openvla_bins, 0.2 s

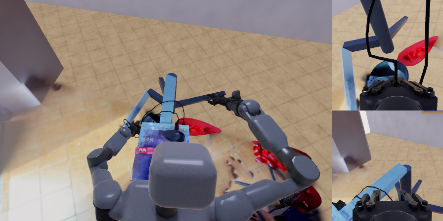R 249 -88 1229, -57 -26 78, 79 -41 45, 40. L -182 142 1636, 40 -11 91, 69 69 -22, 5. Camera 1193, 0 -56 -83

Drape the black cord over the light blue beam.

128 128 128 128 128 128 114 133 130 129 128 129 129 0
